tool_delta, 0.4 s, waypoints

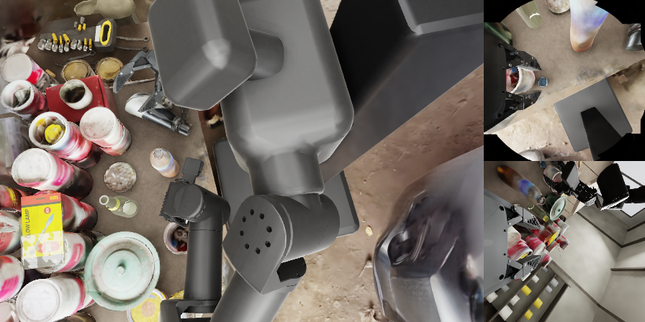R -294 735 361, -56 3 -83, -64 -66 40, 71. L -154 988 106, 0 100 0, 97 0 -23, 56. Camera 1175, 0 96 26, 100 0 0

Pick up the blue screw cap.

R500500500500500500499 L499505550500500500499
